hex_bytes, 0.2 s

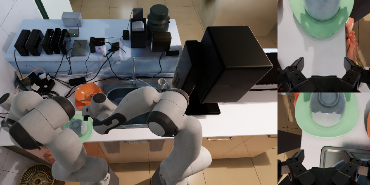R -285 1089 448, -26 97 -1, -13 -2 99, 84. L -623 1079 435, 19 98 -2, 1 -2 -100, 84. Camera 1400, 1 85 53, 100 -1 0

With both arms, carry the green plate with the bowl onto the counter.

8008008008008008000357EB80E80A7E57F57F8038
